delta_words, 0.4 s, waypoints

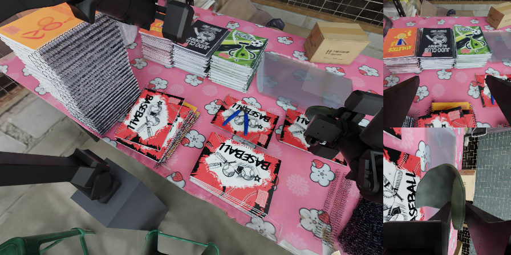R 387 395 284, 26 37 89, 15 -93 34, 13. L -58 218 411, 41 62 66, 85 -1 -52, 86. Camera 516, -1 85 52, 100 1 0

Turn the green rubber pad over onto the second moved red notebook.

R right 12 down 35 away 27 tipnear 1 ccw 5 tipright 12 close 13 L right 0 tipaway 0
